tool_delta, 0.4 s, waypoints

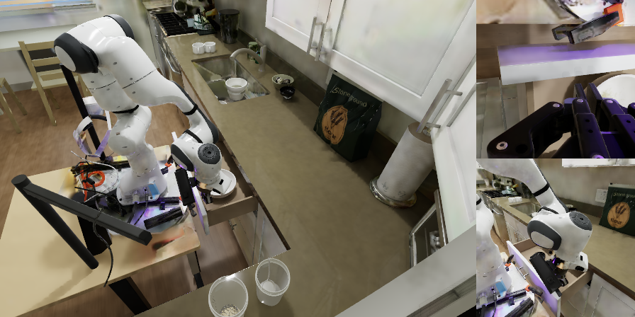R -142 836 667, -17 94 29, -33 -33 89, 10. Camera 1013, 0 69 73, 100 0 0

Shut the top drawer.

R559484493490502498494
